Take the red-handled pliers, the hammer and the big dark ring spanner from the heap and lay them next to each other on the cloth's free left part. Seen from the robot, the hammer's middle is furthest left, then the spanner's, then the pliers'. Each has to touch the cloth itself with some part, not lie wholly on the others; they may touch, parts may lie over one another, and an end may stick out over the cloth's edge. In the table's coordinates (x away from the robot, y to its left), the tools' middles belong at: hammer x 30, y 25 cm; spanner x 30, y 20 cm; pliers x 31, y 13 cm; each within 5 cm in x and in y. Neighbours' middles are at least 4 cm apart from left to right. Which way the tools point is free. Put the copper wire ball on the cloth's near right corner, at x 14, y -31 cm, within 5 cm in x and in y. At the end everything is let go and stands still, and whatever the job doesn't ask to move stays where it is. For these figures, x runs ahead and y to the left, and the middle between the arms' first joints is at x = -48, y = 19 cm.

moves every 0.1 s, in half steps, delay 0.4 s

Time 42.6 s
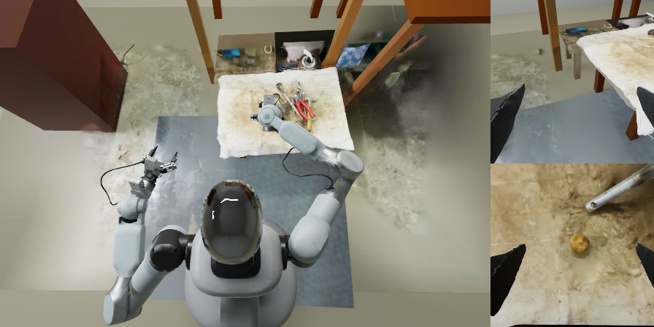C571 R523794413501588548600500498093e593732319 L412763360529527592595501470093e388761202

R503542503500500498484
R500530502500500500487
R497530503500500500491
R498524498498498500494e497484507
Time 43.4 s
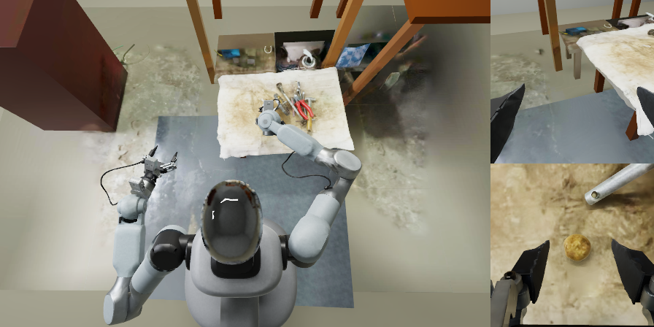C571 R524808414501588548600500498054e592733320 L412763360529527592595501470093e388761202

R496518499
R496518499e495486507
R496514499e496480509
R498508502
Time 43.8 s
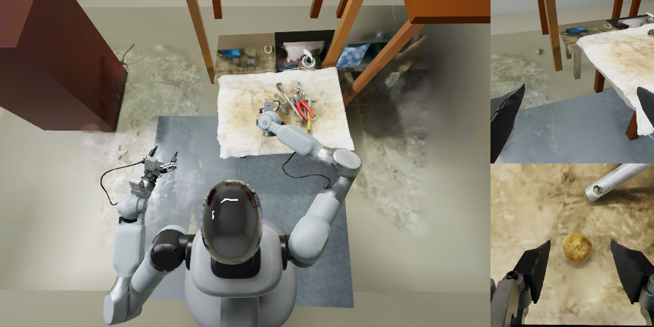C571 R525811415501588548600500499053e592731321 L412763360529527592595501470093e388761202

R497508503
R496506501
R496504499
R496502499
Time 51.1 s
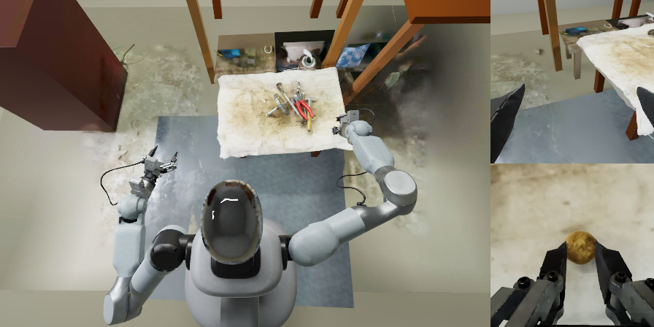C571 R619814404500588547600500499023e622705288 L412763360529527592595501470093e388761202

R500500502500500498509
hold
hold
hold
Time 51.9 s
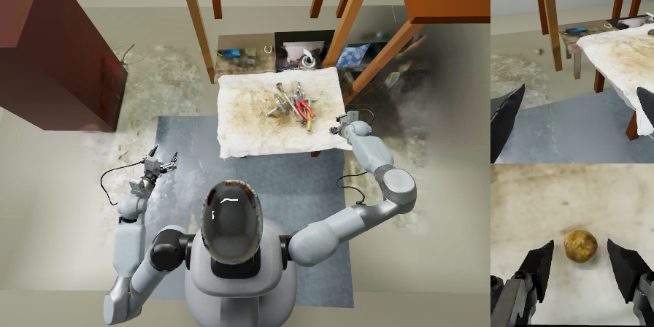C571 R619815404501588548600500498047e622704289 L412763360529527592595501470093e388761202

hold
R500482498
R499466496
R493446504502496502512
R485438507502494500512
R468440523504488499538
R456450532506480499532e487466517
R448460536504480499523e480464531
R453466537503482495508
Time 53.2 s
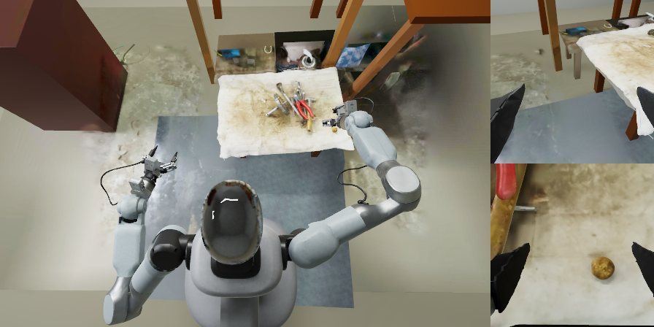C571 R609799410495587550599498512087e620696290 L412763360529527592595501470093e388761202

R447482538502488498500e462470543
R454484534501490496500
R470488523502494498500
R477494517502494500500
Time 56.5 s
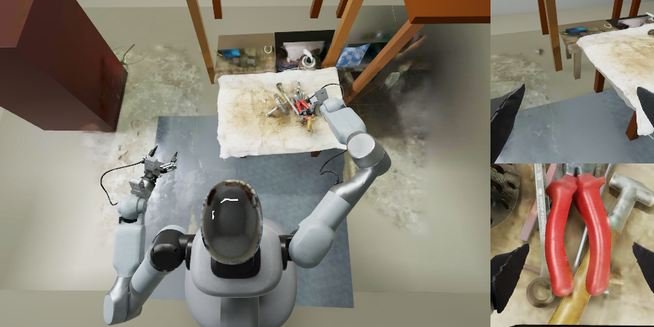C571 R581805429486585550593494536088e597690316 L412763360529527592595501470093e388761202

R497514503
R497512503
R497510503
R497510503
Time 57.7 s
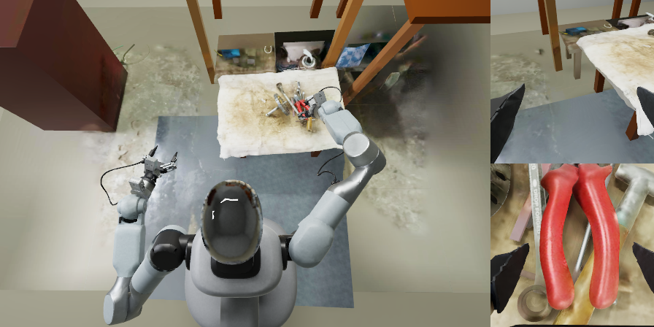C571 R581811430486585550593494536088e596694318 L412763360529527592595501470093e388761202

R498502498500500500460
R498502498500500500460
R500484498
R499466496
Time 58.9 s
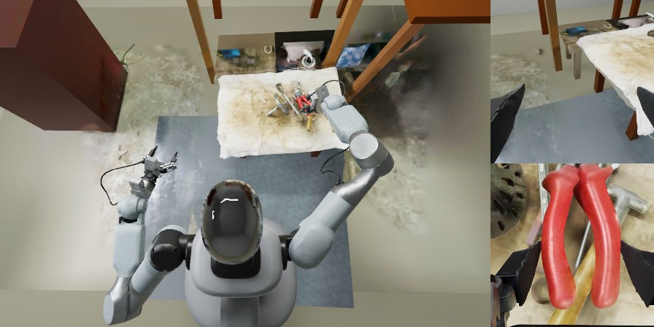C571 R580798429486585550593494536068e598687315 L412763360529527592595501470093e388761202

R505496503
R505496503
R505496503
R505496503
R503496503
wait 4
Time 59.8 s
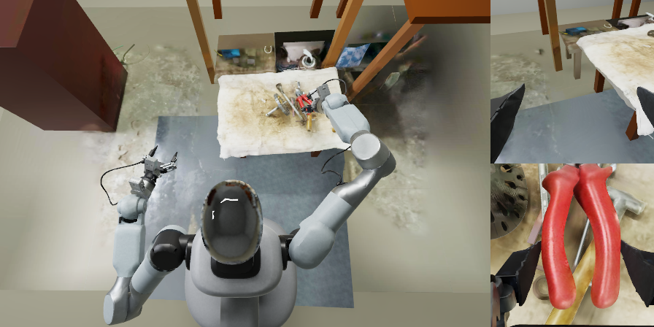C571 R581796429486585550593494536068e599685314 L412763360529527592595501470093e388761202

R488488501
R478476503500502500490
R458462505502504502490
R444454506502504502490
R435452504503504503490
R434454506503504503490
R434462506502504502490e471468508
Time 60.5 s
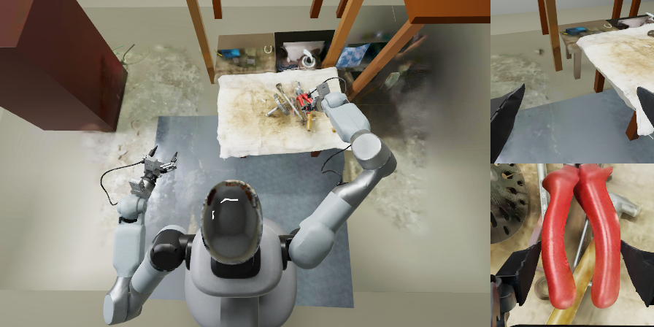C571 R579793430487585551594493534068e598683313 L412763360529527592595501470093e388761202

R430464507502504502490e466468511
R431470505502504500490
R433474504502504500490
R426480506502504502490
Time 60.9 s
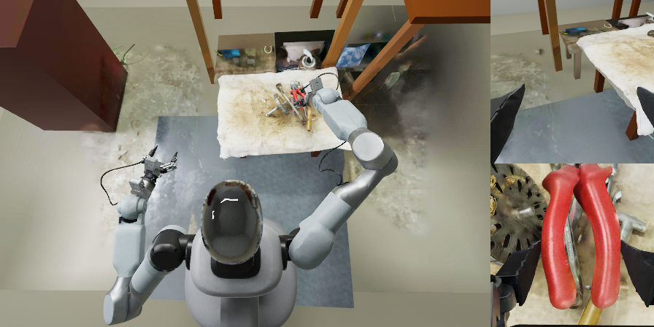C571 R569784431488584554595494529068e596679313 L412763360529527592595501470093e388761202

R424482506502504502490
R424490506502504502490
R422494507502504502490
R424504506500504502490
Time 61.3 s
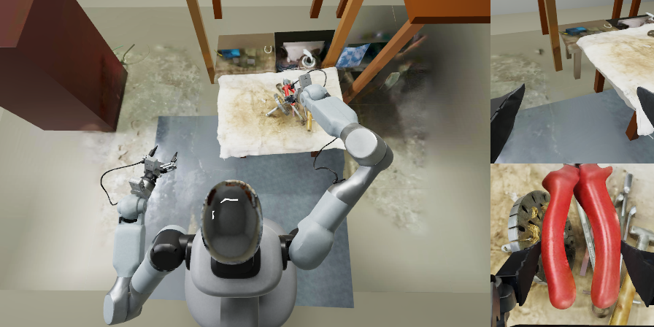C571 R557778433491582556597494525068e590674315 L412763360529527592595501470093e388761202

R423510504500504502490
R428518505502506502490
R428522507502506502490
R431532505502506502490
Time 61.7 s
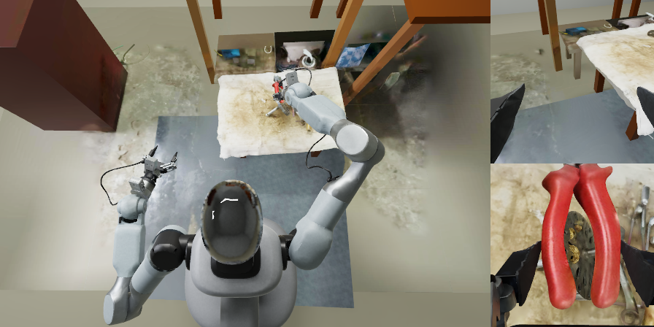C571 R543775435493581558598495520068e584673318 L412763360529527592595501470093e388761202

R436536506502506502490
R442546504502506502490
R444552506502506502490e486560530
R449558503502506502490e494572528
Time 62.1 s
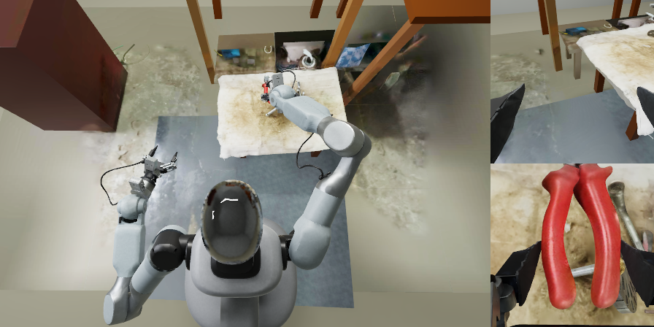C571 R530779436495580560599495515068e576675324 L412763360529527592595501470093e388761202

R451560502501506506490
R460562503501504504490
R462562502500504502490
R467564501502506500490e483570518
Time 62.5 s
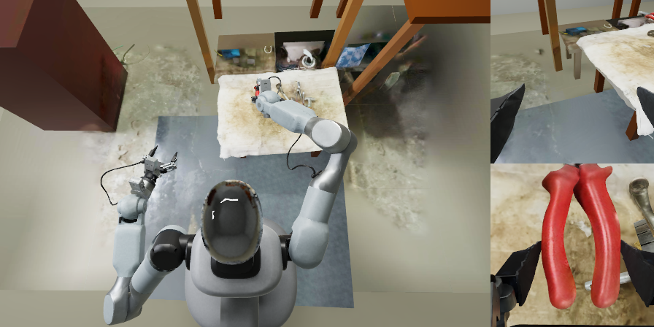C571 R519787438498579562599495510068e570683329 L412763360529527592595501470093e388761202

R469560500502506502490e491574514
R475544497
R485532499
R488526503502502500490
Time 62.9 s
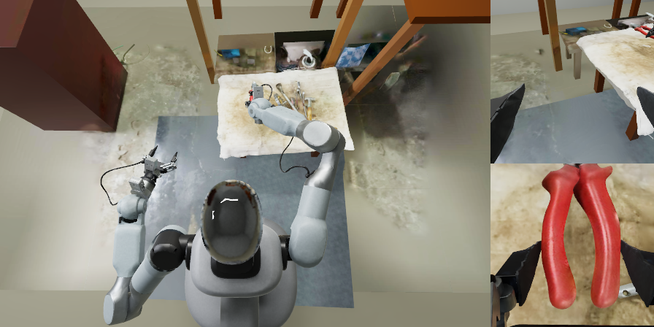C571 R513799439499578563600497506068e566694333 L412763360529527592595501470093e388761202

R487532499
R489530498e502540502
R494524499e508538500
R495522497
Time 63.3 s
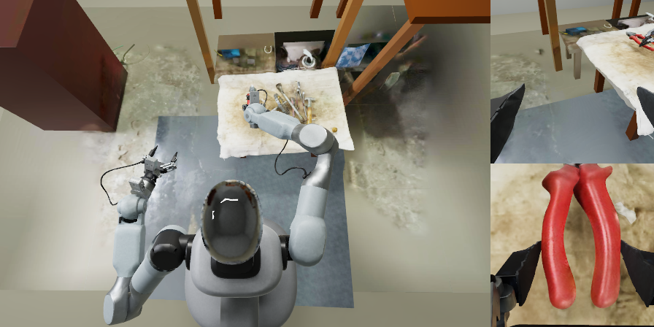C571 R509807439500577564600498503068e565703335 L412763360529527592595501470093e388761202

R498518498
R498516500
R494512499
R493512497e506522499
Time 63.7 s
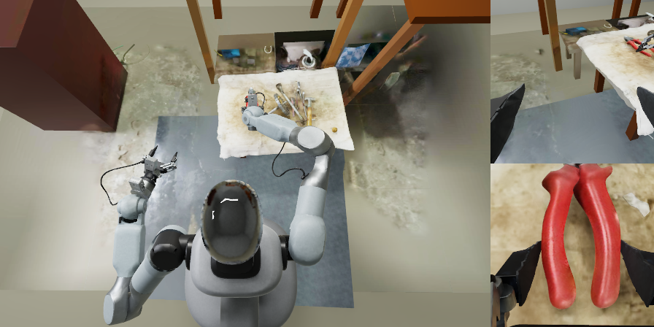C571 R508812439501577564600497502068e564709336 L412763360529527592595501470093e388761202

R495512497e508526498
R497512495498500502516
R500504498498500502516
R498500500498500500514
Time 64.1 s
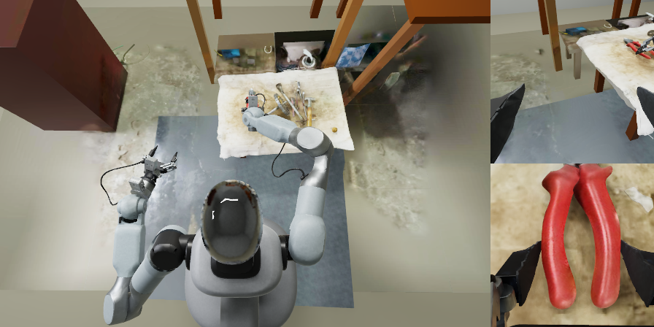C571 R508814439501577564600497502068e564711336 L412763360529527592595501470093e388761202

R498504498498500500506
R495504497
R493504495
R495504495
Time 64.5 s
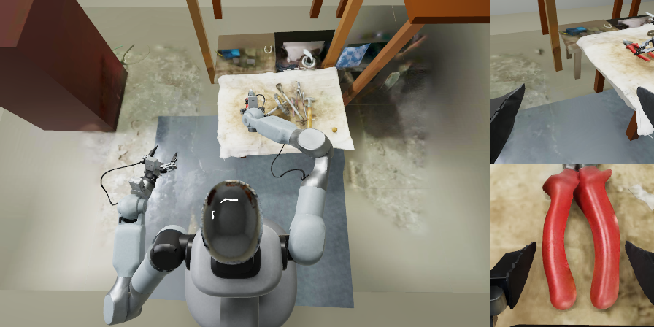C571 R508815439500577564600498502079e565714335 L412763360529527592595501470093e388761202

R495504495
R497504497
hold
hold
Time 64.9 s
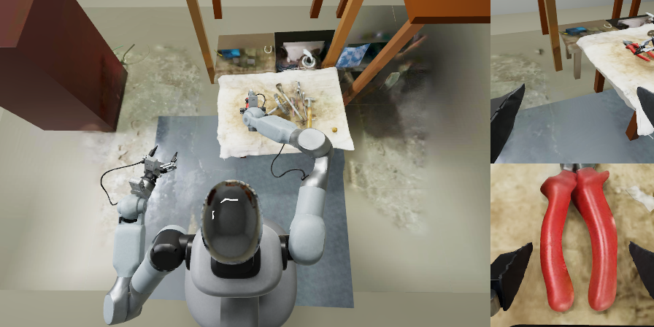C571 R508815440500577564600498502083e565714335 L412763360529527592595501470093e388761202

hold
hold
R500484498
R501466496
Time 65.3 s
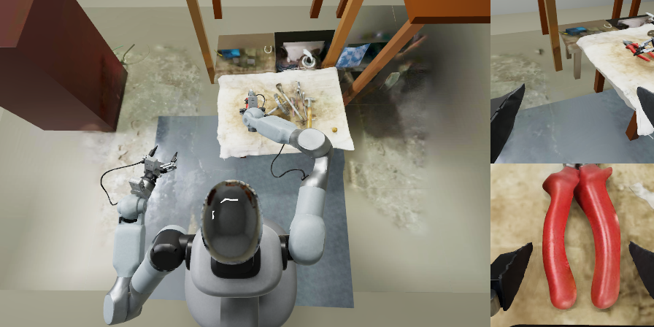C571 R508816439500577564600498502083e565713335 L412763360529527592595501470093e388761202

R507442494502498500500
R515432493502496500500
R522432487500494500488e555474482
R528434486498492500488e560478477
R533438483498492500482
R534436485500490500487
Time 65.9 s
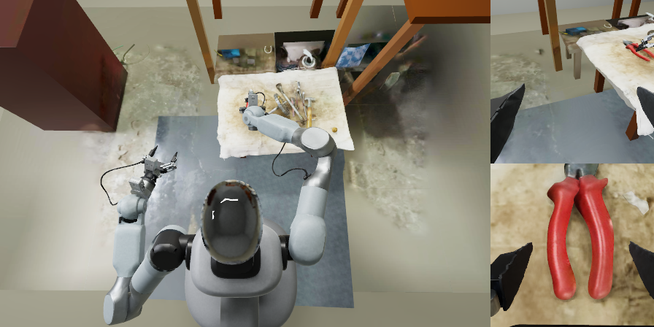C571 R508809438499577563600498503083e568710334 L412763360529527592595501470093e388761202

R537438484500490500483
R544442484498490500488
R548448486498490500481
R554452486500490500486
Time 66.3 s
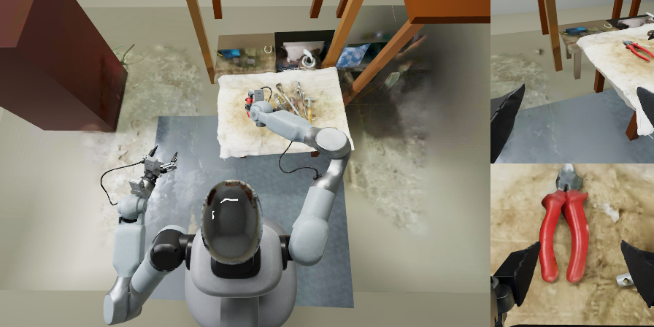C571 R513796434496578562600498509068e579704330 L412763360529527592595501470093e388761202

R560460485500490498489
R564466484498488498495
R569474487498488500500
R574480490498490500500
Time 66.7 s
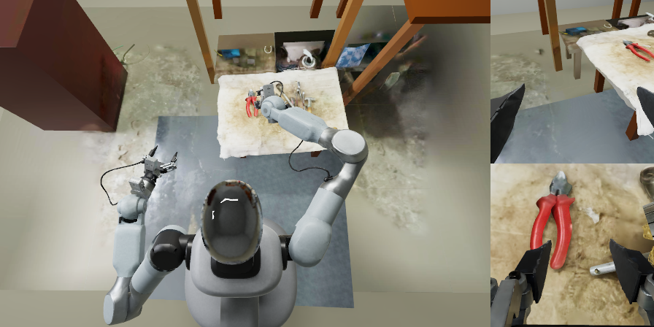C571 R521786431491579560598499517048e589697324 L412763360529527592595501470093e388761202

R576492490498492498500
R574496492498492498500e530478467
R576504494498492500500e524476470
R582506499500492498500
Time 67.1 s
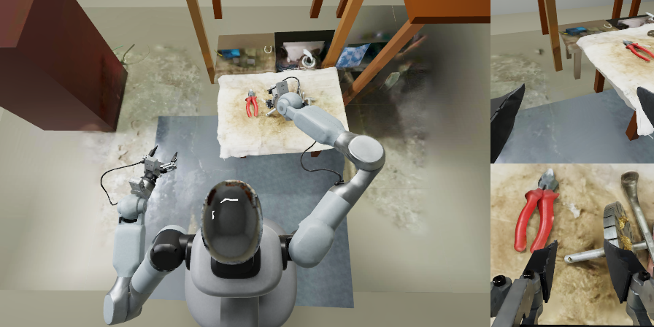C571 R533779428485580558596499526041e598693316 L412763360529527592595501470093e388761202

R582516503500492498500
R577520506498492498500
R576528510498492498500e500492498
R568532512498494498500e493490504
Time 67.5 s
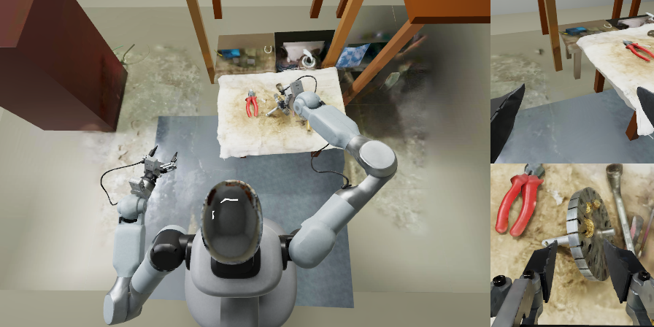C571 R546779426480581555594499534041e604690310 L412763360529527592595501470093e388761202

R551522509500496498500
R533514509500496498500
R528520508
R522514508e486488511
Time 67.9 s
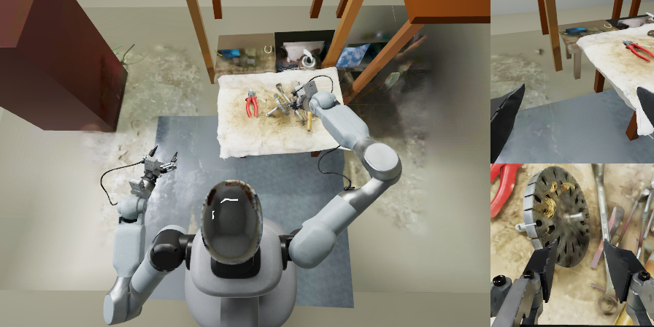C571 R559784427476582553591500541041e606690308 L412763360529527592595501470093e388761202

R520514506500498500500e482484512
R520510508
R526514509500498498500
R518512506
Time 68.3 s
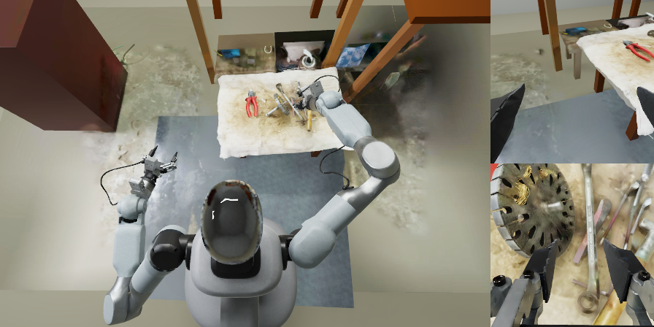C571 R565788428475582551590500543041e605690309 L412763360529527592595501470093e388761202

R516512507500498498500
R516512507e486494511
R513510505e486492511
R513506503500498498500
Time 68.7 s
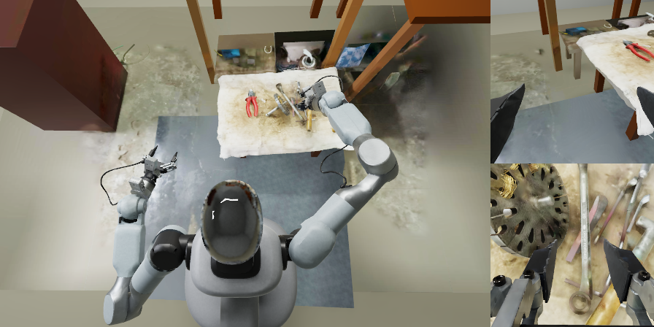C571 R568790429474582551589500545041e603689311 L412763360529527592595501470093e388761202

R511504506
R509502504
R506504501
hold
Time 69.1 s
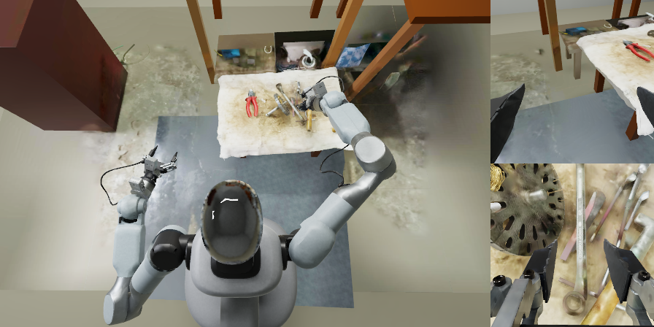C571 R569792430473583550588500547041e601689313 L412763360529527592595501470093e388761202

hold
hold
hold
hold
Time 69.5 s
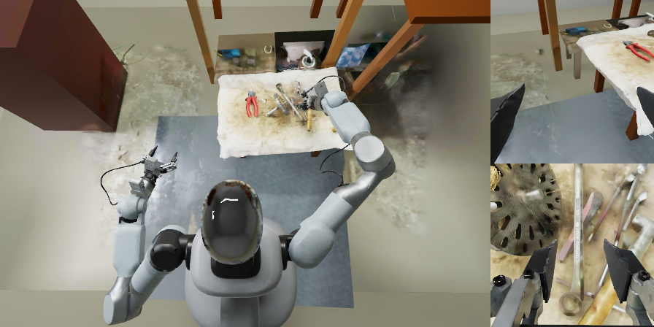C571 R570792430473583550588500547041e601689313 L412763360529527592595501470093e388761202

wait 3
R498516502
R497534505
R495554505500500500491
R494556510500500500491
R495542507500500500493
R495530507
R495526507
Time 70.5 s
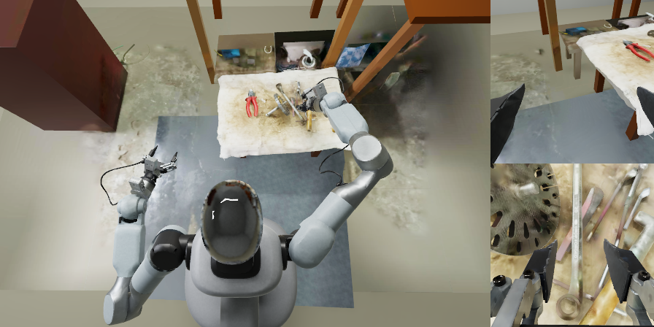C571 R570797431474583550588500547040e600691315 L412763360529527592595501470093e388761202

R497518503
R498516502
R497514507
R497518503
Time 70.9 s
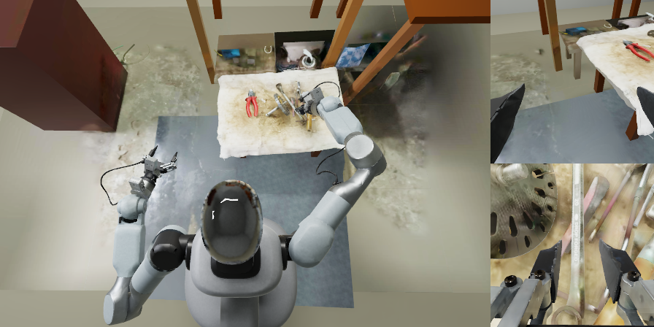C571 R570806432474583550588499547033e598696318 L412763360529527592595501470093e388761202

R497514503
R499514504
R497514505
R497508503
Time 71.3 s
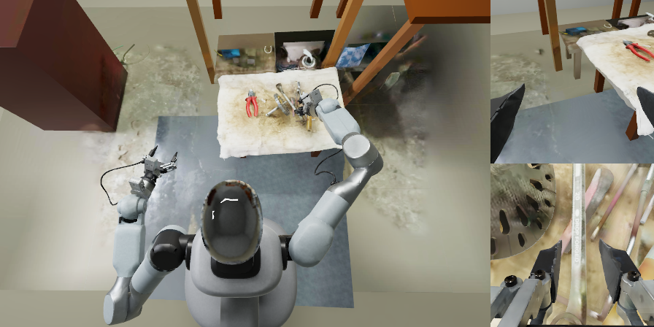C571 R569810432474583550588499547033e597699319 L412763360529527592595501470093e388761202

R496506501
R497506503
R497504503
hold
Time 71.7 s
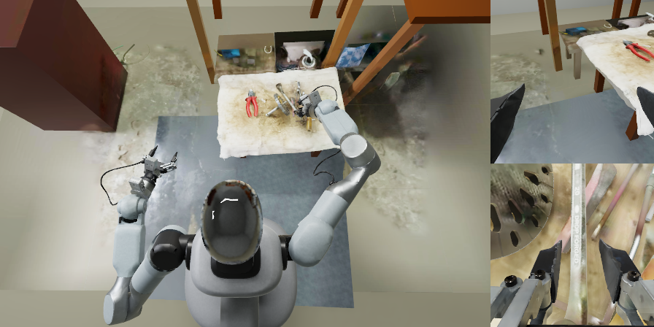C571 R569813433474583550588499547033e596701320 L412763360529527592595501470093e388761202

hold
hold
R500500498498500500468
R500500498500500500468
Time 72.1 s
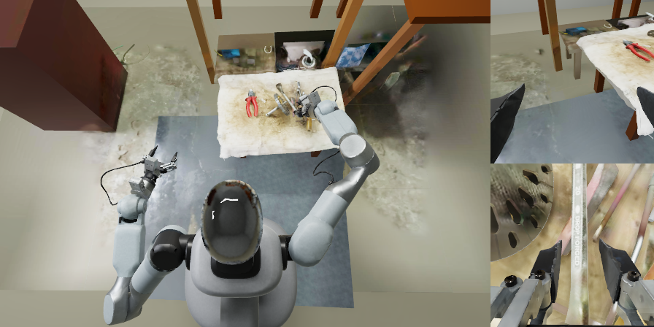C571 R569814433474583550588499547033e596701320 L412763360529527592595501470093e388761202

R502500502500500500477
R500500500500500500487
R502500500500500500487
R502500500500500500487
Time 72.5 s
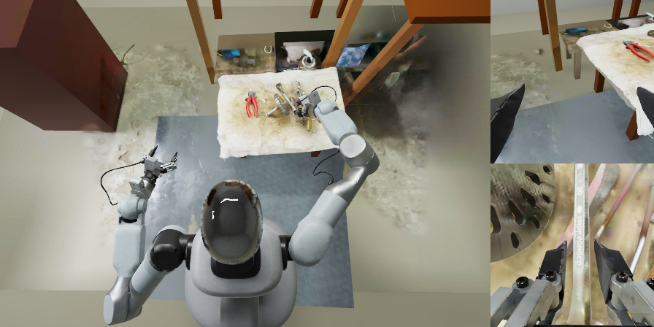C571 R569814433474583550588500547019e595702320 L412763360529527592595501470093e388761202

R504482499
R504464499
R507440503
R506424507
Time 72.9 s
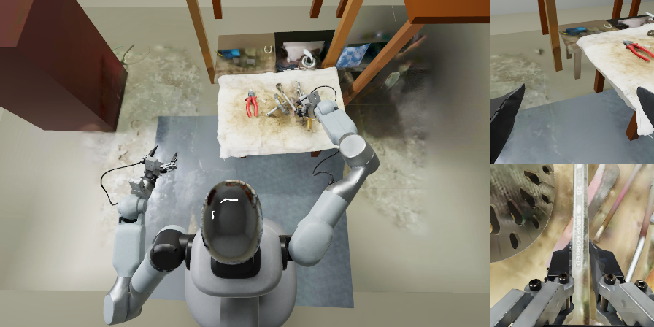C571 R569814433474583550588500547014e596701320 L412763360529527592595501470093e388761202

R506432507
R503448505
R502472502
R500486502
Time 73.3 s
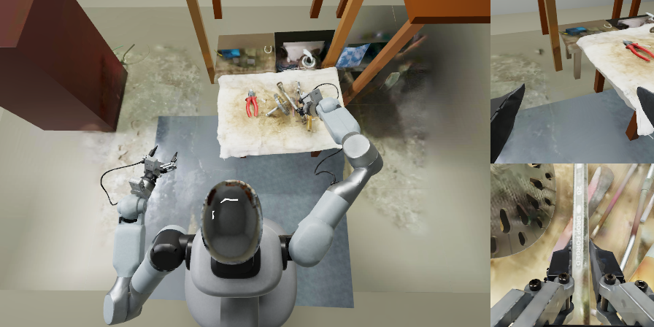C571 R570807432474583549588500547014e597698319 L412763360529527592595501470093e388761202

R500494502
R499494504
R501494504
R501494504
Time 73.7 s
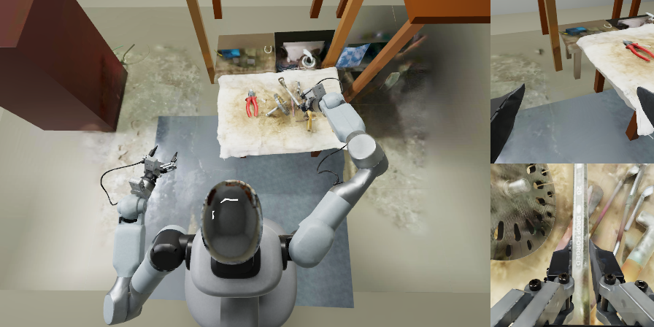C571 R571800433474583549588500547014e598693317 L412763360529527592595501470093e388761202

R501494504
R501494504
R500496502
hold
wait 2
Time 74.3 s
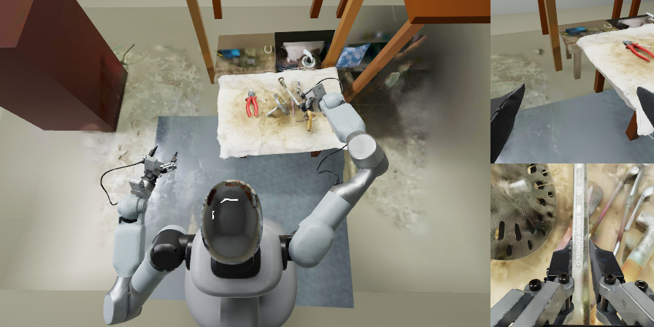C571 R571799433473583549588500547014e598693317 L412763360529527592595501470093e388761202

hold
R492486500500502500490
R484470499500504500490
R467450501500506500490
R457440501500508502490
R449440499500506502490
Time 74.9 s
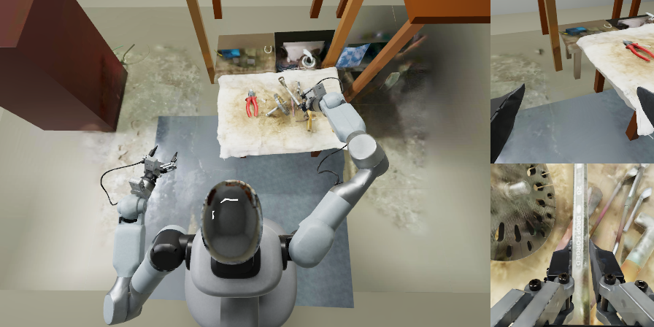C571 R571799433474583550588500547014e598692316 L412763360529527592595501470093e388761202

R446444497500506500490
R440452497500508500490
R430454499500508502490
R425464496500506500490e469462509
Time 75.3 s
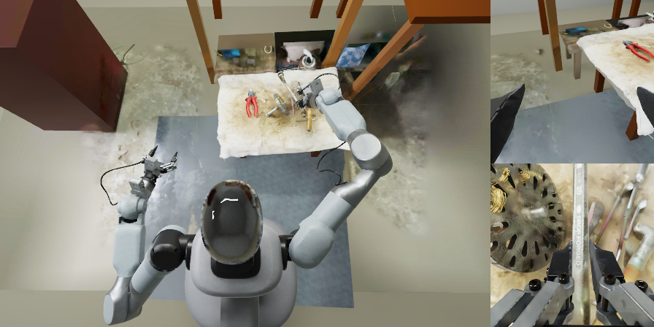C571 R566789433477583551591500542014e598687315 L412763360529527592595501470093e388761202

R427470495500506500490e462460512
R427480495502506498490
R430488497502508498490
R421496494500508500490
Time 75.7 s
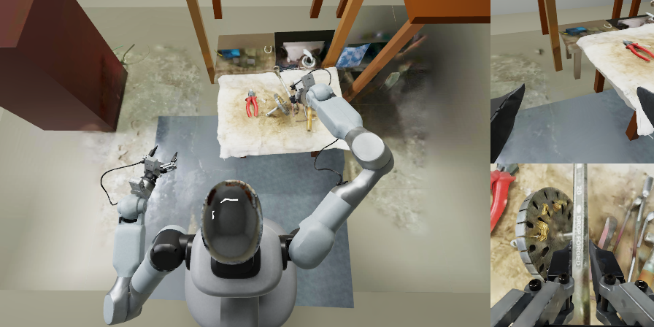C571 R555780433480583553594500535014e596682314 L412763360529527592595501470093e388761202

R418498497500506500490
R421508496500506500490
R423514496500508500490
R425522494500508500490e451502527
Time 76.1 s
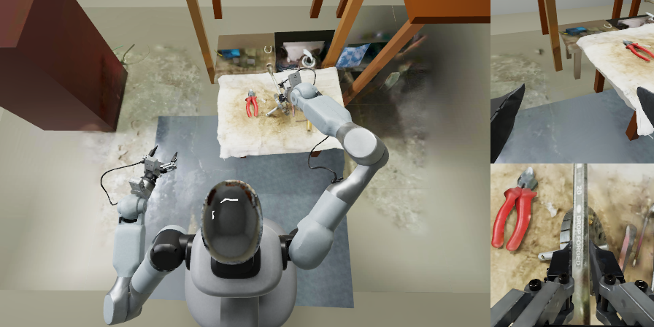C571 R542776432484582555596500528014e590677317 L412763360529527592595501470093e388761202

R425526494500506500490
R431536494498506498490
R436540495498508498490
R436542499500508500490e470546531
